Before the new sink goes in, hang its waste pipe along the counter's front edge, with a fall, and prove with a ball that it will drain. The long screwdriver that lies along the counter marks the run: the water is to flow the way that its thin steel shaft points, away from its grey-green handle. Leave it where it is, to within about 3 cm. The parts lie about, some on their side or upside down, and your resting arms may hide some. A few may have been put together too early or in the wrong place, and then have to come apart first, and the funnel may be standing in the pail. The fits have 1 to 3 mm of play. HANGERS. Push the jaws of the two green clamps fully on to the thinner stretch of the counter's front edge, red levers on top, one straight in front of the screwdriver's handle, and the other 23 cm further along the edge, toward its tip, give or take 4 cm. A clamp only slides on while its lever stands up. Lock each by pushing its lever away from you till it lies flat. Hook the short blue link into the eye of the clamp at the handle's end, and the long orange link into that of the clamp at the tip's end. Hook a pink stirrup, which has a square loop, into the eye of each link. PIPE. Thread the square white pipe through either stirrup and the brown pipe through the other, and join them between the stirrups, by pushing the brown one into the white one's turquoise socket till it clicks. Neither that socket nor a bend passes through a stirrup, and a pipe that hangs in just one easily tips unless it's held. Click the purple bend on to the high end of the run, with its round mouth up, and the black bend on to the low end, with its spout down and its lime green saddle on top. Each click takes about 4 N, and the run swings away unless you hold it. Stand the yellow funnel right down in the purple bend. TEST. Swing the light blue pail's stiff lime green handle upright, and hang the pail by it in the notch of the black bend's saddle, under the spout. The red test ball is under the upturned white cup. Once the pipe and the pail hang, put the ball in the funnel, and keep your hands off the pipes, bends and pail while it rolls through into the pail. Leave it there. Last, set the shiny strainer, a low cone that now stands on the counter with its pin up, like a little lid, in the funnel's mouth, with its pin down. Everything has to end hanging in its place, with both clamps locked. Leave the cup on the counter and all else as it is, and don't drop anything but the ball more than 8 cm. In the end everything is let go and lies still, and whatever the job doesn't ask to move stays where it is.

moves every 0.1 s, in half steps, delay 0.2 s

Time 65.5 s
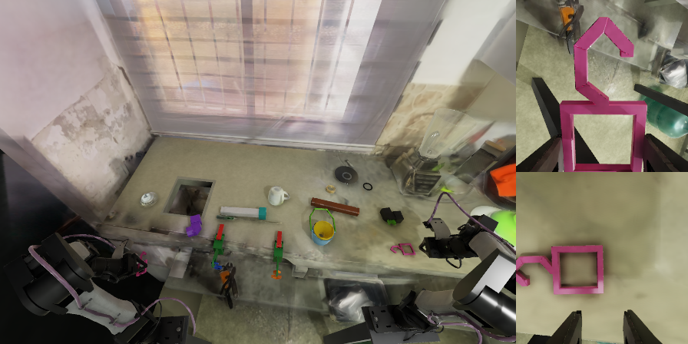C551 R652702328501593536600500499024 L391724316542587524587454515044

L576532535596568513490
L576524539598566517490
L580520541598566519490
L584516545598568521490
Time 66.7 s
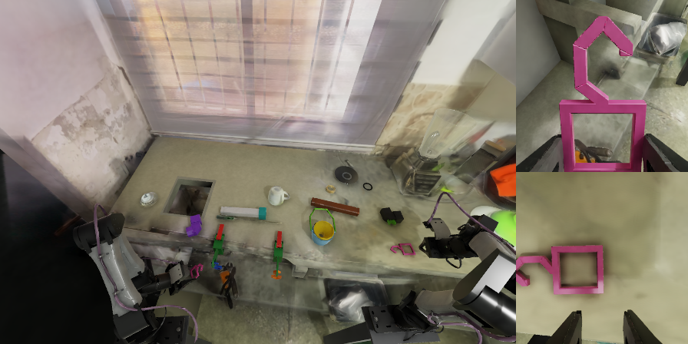C551 R652702328501593536600500499024 L434750321576553538538511408044

L557448533523508490490
L548440518513502487490
L543438510509500489490
L528450520509498491490
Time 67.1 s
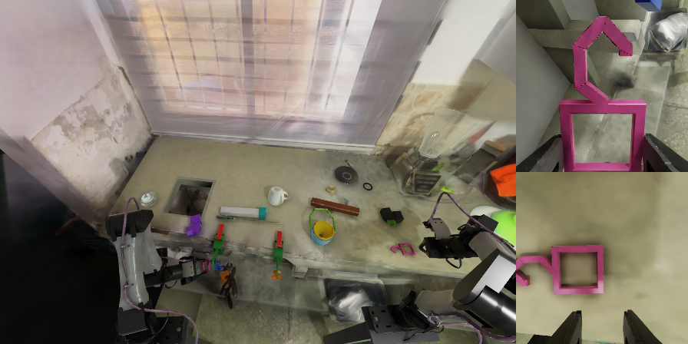C551 R652702328501593536600500499024 L444751327580549535525527407044

L516462523509498493490
L506476522508498495490
L505482516508500495490
L505484512506502497490
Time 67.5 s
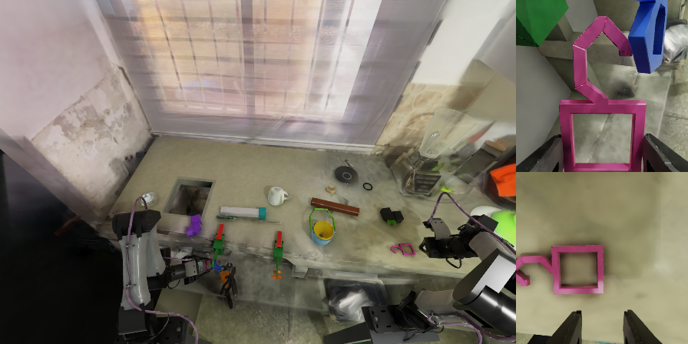C551 R652702328501593536600500499024 L448746328581546536526527407044

L507484509506502497490
L505486508506502497490
L504490504
L504494498
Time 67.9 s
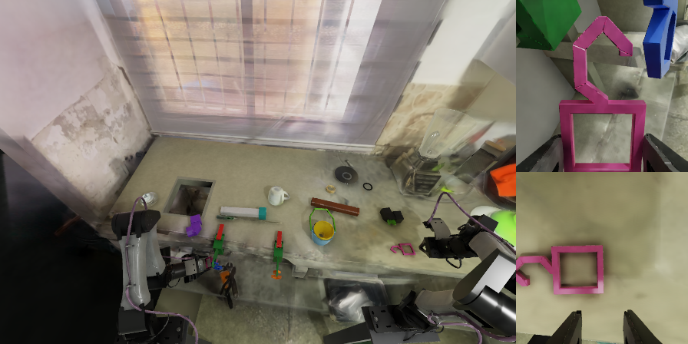C551 R652702328501593536600500499024 L447745329581545538527529408044

L506494497
L504496496
L504496498
hold
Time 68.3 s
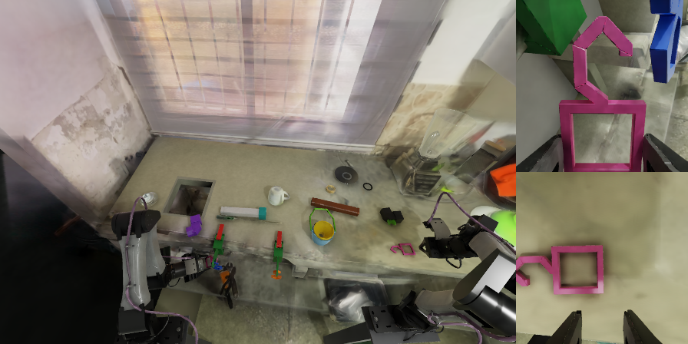C551 R652702328501593536600500499024 L448745330581545538527530408044

hold
L505502493499502494490
L507506487499502492490
L508512481497502490490
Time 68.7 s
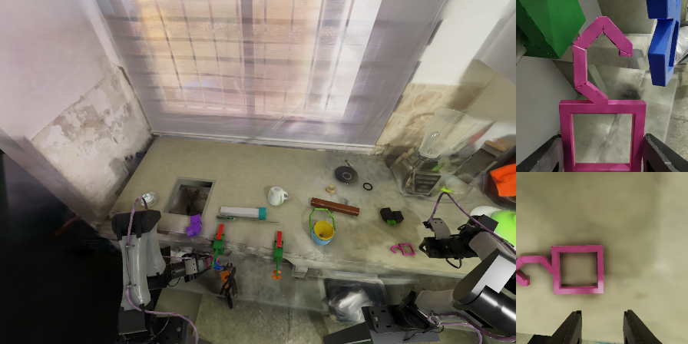C551 R652702328501593536600500499024 L448744330581544538527530408044

L510518475495502490490
L508518477495500490490
L508516479497500492490
L504514482
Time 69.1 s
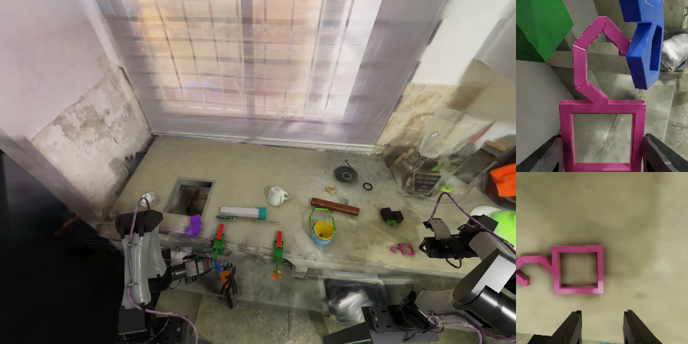C551 R652702328501593536600500499024 L449745327584541537527528408044

L503514484
L501514484
L498518482
L498520482
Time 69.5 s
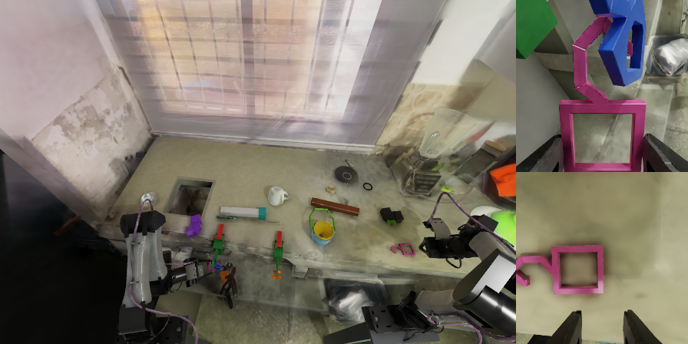C551 R652702328501593536600500499024 L450746325584539537527528408044

L497520484
L493520491
L491522495
L491520495
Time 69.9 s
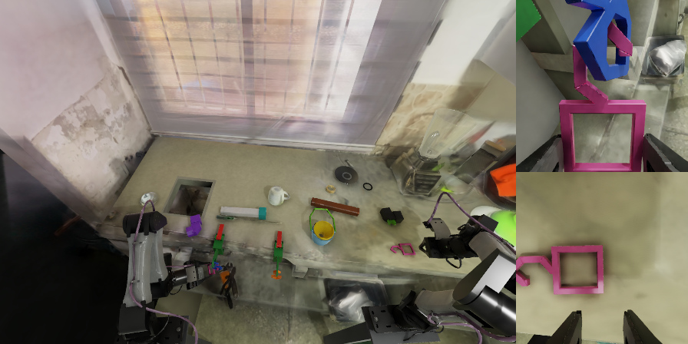C551 R652702328501593536600500499024 L450748323585538536527527408044

L495520488
L497516486494500501490
L497516486494500501490
L497516488494500501490
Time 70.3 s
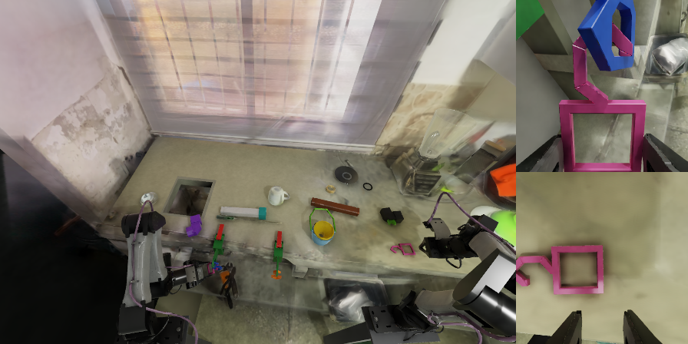C551 R652702328501593536600500499024 L449748324585538537527530408044

L497514490494498499490
L497512490
L499508492
hold
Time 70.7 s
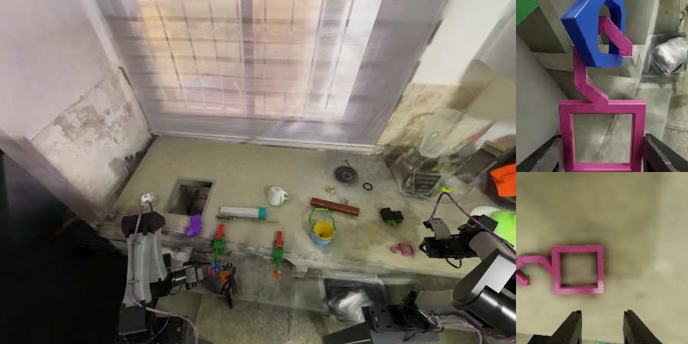C551 R652702328501593536600500499024 L449750323585539536527527408044

hold
hold
R498520504 L500500502500500500516
R497540510500498498500 L500500502500500500516
